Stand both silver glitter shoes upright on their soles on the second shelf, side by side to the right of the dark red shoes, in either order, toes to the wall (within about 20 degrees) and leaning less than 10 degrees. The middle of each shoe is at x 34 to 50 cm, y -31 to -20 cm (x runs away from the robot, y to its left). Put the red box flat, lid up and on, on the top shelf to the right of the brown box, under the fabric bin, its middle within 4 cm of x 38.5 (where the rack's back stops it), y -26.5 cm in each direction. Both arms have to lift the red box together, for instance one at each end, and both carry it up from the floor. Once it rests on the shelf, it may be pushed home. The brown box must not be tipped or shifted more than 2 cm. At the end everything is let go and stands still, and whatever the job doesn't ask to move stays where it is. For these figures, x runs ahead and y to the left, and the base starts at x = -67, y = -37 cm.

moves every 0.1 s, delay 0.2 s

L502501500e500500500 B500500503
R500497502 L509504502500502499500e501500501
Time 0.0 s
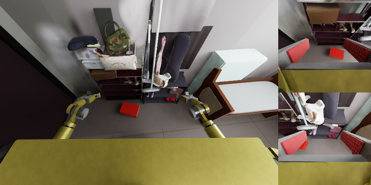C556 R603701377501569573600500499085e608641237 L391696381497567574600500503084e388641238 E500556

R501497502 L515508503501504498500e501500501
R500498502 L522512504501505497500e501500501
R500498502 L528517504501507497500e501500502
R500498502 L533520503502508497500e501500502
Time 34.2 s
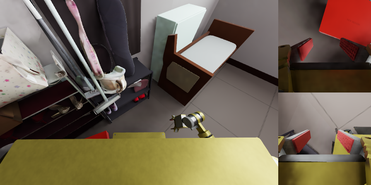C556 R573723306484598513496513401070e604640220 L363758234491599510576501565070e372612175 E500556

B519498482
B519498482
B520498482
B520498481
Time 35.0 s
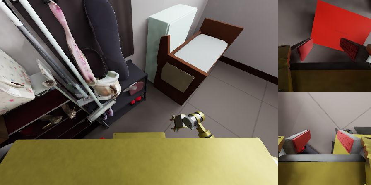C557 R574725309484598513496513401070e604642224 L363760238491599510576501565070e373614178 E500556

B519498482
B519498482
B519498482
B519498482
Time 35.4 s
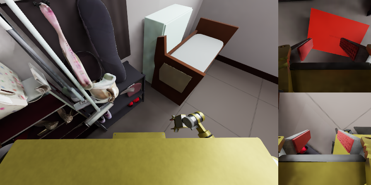C557 R575724310483598513498513401070e606641225 L365759236491599510575501566070e375613177 E500556

B514499487
B509499492
hold
hold
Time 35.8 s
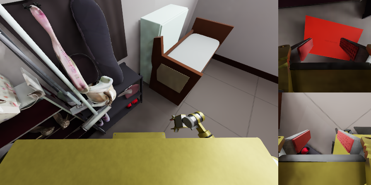C556 R573718314484598513497513401070e604635228 L362753242491599510576501565070e372607182 E500556

hold
hold
L497504503
L495508507
L495510509
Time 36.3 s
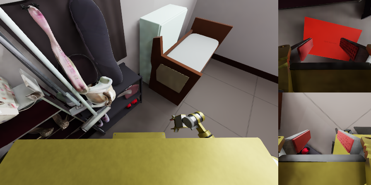C556 R572718313483598513497513401070e604635228 L362754240491599509576501565071e372608182 E500556

L495510511
L494509510
L494509509501500501500
L495510509
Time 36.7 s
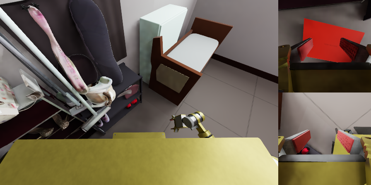C556 R572718313483598513497513401070e604635228 L359758244490599509575501566071e371611186 E500556

L496508508
L495508509
L495509509
L495509510501501500500
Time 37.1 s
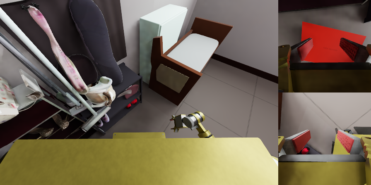C556 R572718313483598513497513401070e604635228 L357762247490599510575501566071e370614190 E500556

L495510510
L494510509
L494509510
L495509510
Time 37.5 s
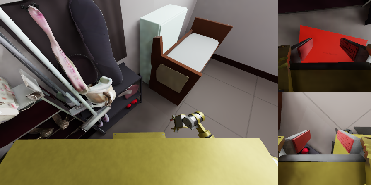C556 R572718313483598513497513401070e604635228 L355766251490599511576501566071e369617195 E500556

L496508508
L495508508501501501500
L495509509
L495510509
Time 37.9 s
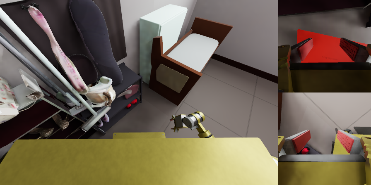C556 R572718313483598513497513401070e604635228 L352770255489599511576501565071e368620200 E500556

L495510510
L495510510
L495510509
L495509509
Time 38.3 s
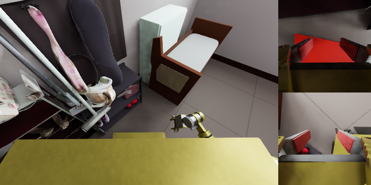C556 R572718313483598513497513401070e604635228 L350774259489599512576501565071e368623206 E500556

L496506507
L497508506
L497512506
L497513506
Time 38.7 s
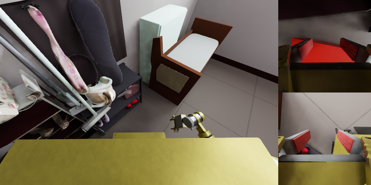C556 R572718313483598513497513401070e604635228 L348777261489599512576501565071e368625211 E500556

L497512506
L498509505
L499510504
L499513503
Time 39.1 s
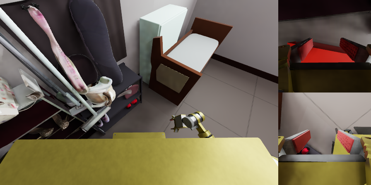C556 R572718313483598513497513401070e604635228 L347782263489599512576501565071e370628218 E500556

L499514504
L499510503
L503504497
L507501491
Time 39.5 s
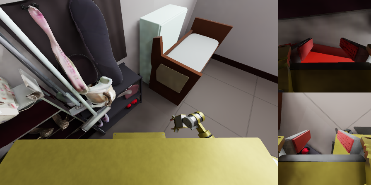C556 R572718313483598513497513401070e604635228 L347787264489599512576501565071e373630223 E500556

L507501488
L505501491
L505501492
L507501490
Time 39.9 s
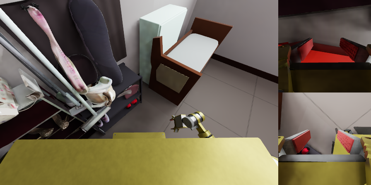C556 R572718313483598513497513401070e604635228 L349787261489599512577501564071e375631222 E500556

L509501488
L509500488
L508500488
L505501492
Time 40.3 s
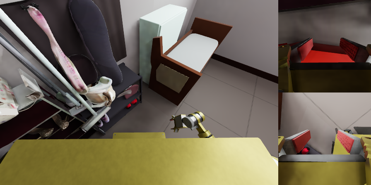C556 R572718313483598513497513401070e604635228 L352787257489599512577501564071e379631219 E500556

L505501492
L507500490
L509500488
L509501487
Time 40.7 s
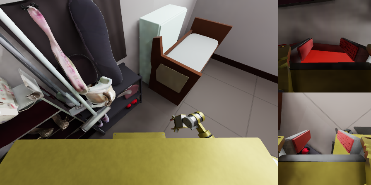C556 R572718313483598513497513401070e604635228 L355787253489599512577501564071e382630216 E500556

L508501488
L505500493
L505496493
L506492492e506495483
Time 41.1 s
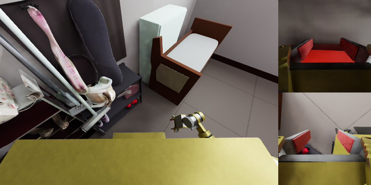C556 R572718313483598513497513401070e604635228 L358787249489599512577501564071e386630211 E500556

L506492491
L503490496
L500487499
L501487502
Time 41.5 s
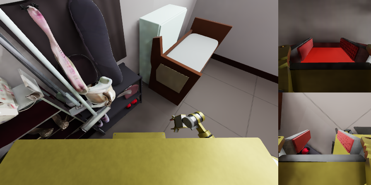C556 R572718313483598513497513401070e604635228 L360783246489599512576501565071e386627205 E500556

L500487502
L500492501
L504493499501501500500
L507491498
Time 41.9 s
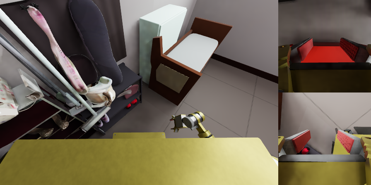C556 R572718313483598513497513401070e604635228 L360778247489599512576500564071e385625200 E500556

L508490496e498493487
L509490497e498493488
L509490497500502500500
L508491498
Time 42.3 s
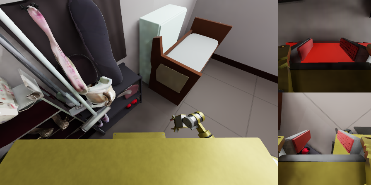C556 R572718313483598513497513401070e604635228 L364773246489599513577500564071e385622195 E500556

L509492497
L510492497
L511493496499501500500
L511493496
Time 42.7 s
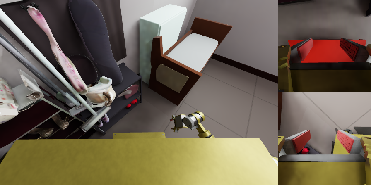C556 R572718313483598513497513401070e604635228 L367770245489599513578500563071e387619191 E500556

L511492497500501500500
L511492496
L508495497
L504498499
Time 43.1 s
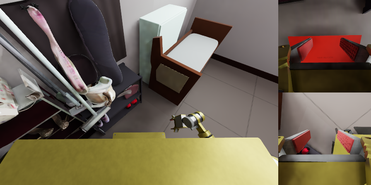C556 R572718313483598513497513401070e604635228 L372767244489599513578501562071e389618188 E500556

hold
hold
hold
L498505501504500503460
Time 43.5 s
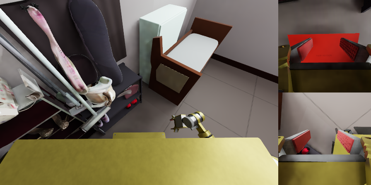C556 R572718313483598513497513401070e604635228 L373766244489599513578501562071e392617187 E500556

L496510503507500506460
L497511499506498505460
L499506500503498502460
L498505501503499503479
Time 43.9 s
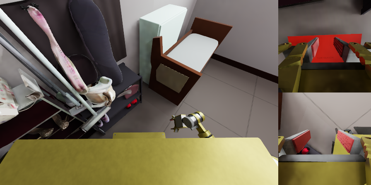C556 R572718313483598513497513401070e604635228 L371769244483596521579500562021e403619189 E500556

L497507502505500504500
L499508500504498503500
L499507502504498503500
L499506503504498503500
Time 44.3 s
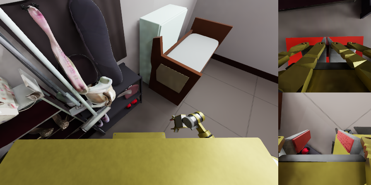C556 R572718313483598513497513401070e604635228 L370771244478594526578501562000e417621199 E500556

L499506502503498502500
L499505502
L498505502501499501500
L499504502e501505515
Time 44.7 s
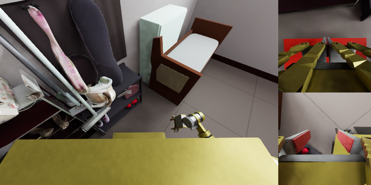C556 R572718313483598513497513401070e604635228 L370774245475592529577501563000e425624211 E500556

L499504502501499501500
L499504501
L499503501501499500500
L499502500
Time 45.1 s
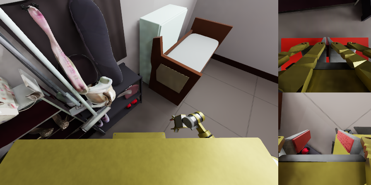C556 R572718313483598513497513401070e604635228 L370775245474592530577501564000e425626216 E500556

L499502500501500501500
L499503500
L499503501
L500502501
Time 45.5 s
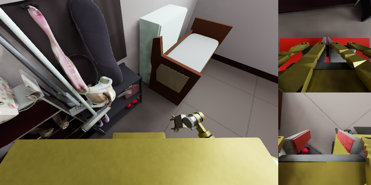C556 R572718313483598513497513401070e604635228 L370776245473591531577501564000e424627218 E500556

L500502500
L499503500
L499503500
L500503500
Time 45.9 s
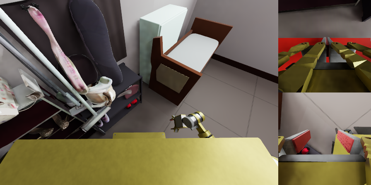C556 R572718313483598513497513401070e604635228 L370777245473591531577501564000e423627220 E500556

L500503500
L500502500
hold
hold
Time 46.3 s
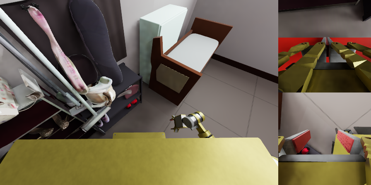C556 R572718313483598513497513401070e604635228 L370778245473591531577501564000e422628221 E500556

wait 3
L500502501
L500504500
L500503500
hold
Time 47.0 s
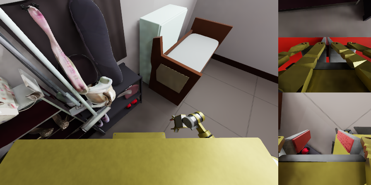C556 R572718313483598513497513401070e604635228 L370779245473591531577501564000e422628221 E500556

hold
L500501500
L500502500
L500502500
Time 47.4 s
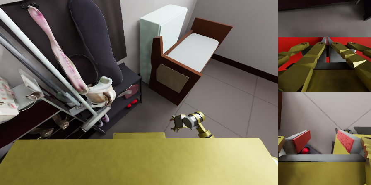C556 R572718313483598513497513401070e604635228 L370779245473591531577501564000e421629222 E500556

L499502500
L499502501
L498501502
L497501503
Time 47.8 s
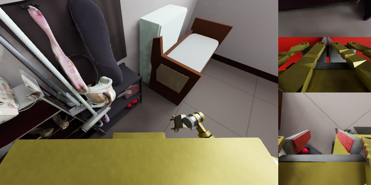C556 R572718313483598513497513401070e604635228 L370780245473591532577501564000e420629223 E500556

L496501505
L496501504
L497501503
L497501503
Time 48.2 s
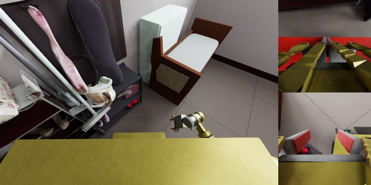C556 R573718313483598513497513401070e604635228 L368779247473591532577501564000e420629223 E500556

L497501503
L498501503
L498501502
L499501502e498502507
